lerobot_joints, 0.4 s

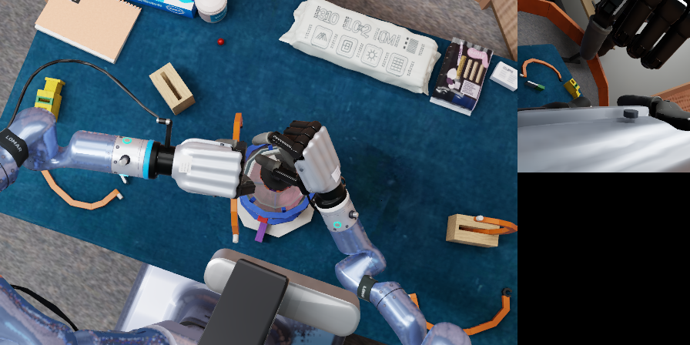R joints 48 -104 41 -72 -115 67 36, 405 48 383, -21 96 -17, 45 25 85, 28, tips -23 82 133, -28 128 133, -29 84 76, -47 87 73, -63 88 64. L joints -58 -36 -19 -99 127 62 -22, 350 72 385, 5 -28 -96, 1 -96 28, 12, tips 31 93 129, 37 124 129, 36 85 76, 53 87 71, 71 91 66. Camera 214 -22 1363, 16 6 -99, 35 -94 0
{"right_j1.pos": 47.9, "right_j2.pos": -103.7, "right_j3.pos": 41.5, "right_j4.pos": -71.9, "right_j5.pos": -115.0, "right_j6.pos": 66.9, "right_j7.pos": 35.9, "right_grip.pos": 29, "right_thumb_x.pos": -23.0, "right_thumb_y.pos": 81.6, "right_thumb_z.pos": 133.2, "right_index_x.pos": -28.2, "right_index_y.pos": 128.0, "right_index_z.pos": 132.8, "right_middle_x.pos": -29.4, "right_middle_y.pos": 83.5, "right_middle_z.pos": 76.4, "right_ring_x.pos": -47.2, "right_ring_y.pos": 86.7, "right_ring_z.pos": 73.0, "right_little_x.pos": -63.5, "right_little_y.pos": 88.2, "right_little_z.pos": 64.2, "left_j1.pos": -58.0, "left_j2.pos": -35.6, "left_j3.pos": -18.7, "left_j4.pos": -99.2, "left_j5.pos": 127.3, "left_j6.pos": 62.3, "left_j7.pos": -22.4, "left_grip.pos": 12, "left_thumb_x.pos": 31.1, "left_thumb_y.pos": 93.2, "left_thumb_z.pos": 129.0, "left_index_x.pos": 36.7, "left_index_y.pos": 124.1, "left_index_z.pos": 129.0, "left_middle_x.pos": 35.9, "left_middle_y.pos": 84.7, "left_middle_z.pos": 76.5, "left_ring_x.pos": 53.0, "left_ring_y.pos": 86.8, "left_ring_z.pos": 71.3, "left_little_x.pos": 70.5, "left_little_y.pos": 91.1, "left_little_z.pos": 65.6}

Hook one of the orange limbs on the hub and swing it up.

{"right_j1.pos": 46.6, "right_j2.pos": -106.1, "right_j3.pos": 40.4, "right_j4.pos": -69.5, "right_j5.pos": -115.7, "right_j6.pos": 69.7, "right_j7.pos": 36.7, "right_grip.pos": 26, "right_thumb_x.pos": -23.0, "right_thumb_y.pos": 81.5, "right_thumb_z.pos": 133.2, "right_index_x.pos": -28.3, "right_index_y.pos": 128.1, "right_index_z.pos": 132.8, "right_middle_x.pos": -29.4, "right_middle_y.pos": 83.5, "right_middle_z.pos": 76.4, "right_ring_x.pos": -47.2, "right_ring_y.pos": 86.7, "right_ring_z.pos": 73.0, "right_little_x.pos": -63.5, "right_little_y.pos": 88.2, "right_little_z.pos": 64.2, "left_j1.pos": -57.9, "left_j2.pos": -35.9, "left_j3.pos": -19.5, "left_j4.pos": -102.7, "left_j5.pos": 124.5, "left_j6.pos": 59.8, "left_j7.pos": -21.6, "left_grip.pos": 0, "left_thumb_x.pos": 31.1, "left_thumb_y.pos": 92.7, "left_thumb_z.pos": 129.3, "left_index_x.pos": 36.7, "left_index_y.pos": 124.0, "left_index_z.pos": 129.0, "left_middle_x.pos": 35.8, "left_middle_y.pos": 84.7, "left_middle_z.pos": 76.4, "left_ring_x.pos": 52.9, "left_ring_y.pos": 86.8, "left_ring_z.pos": 71.2, "left_little_x.pos": 70.5, "left_little_y.pos": 91.1, "left_little_z.pos": 65.6}
